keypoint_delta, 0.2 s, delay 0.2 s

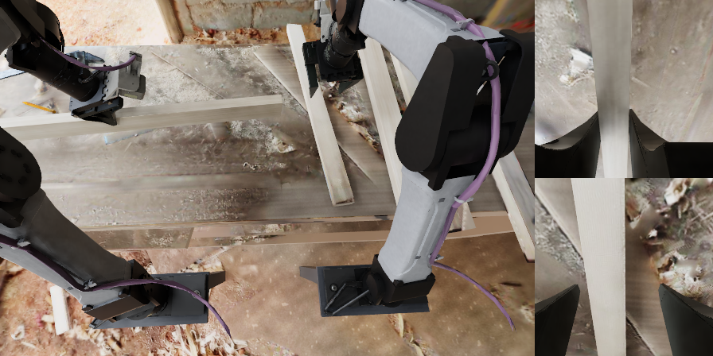R 159 497 414, -4 95 30, 98 -1 17, 74. L -339 471 310, 29 95 7, 13 4 -99, 24. Camera 566, 2 94 33, 100 -2 0

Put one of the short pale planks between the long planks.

R500500500496499500505499501 L497440490491498568492493519
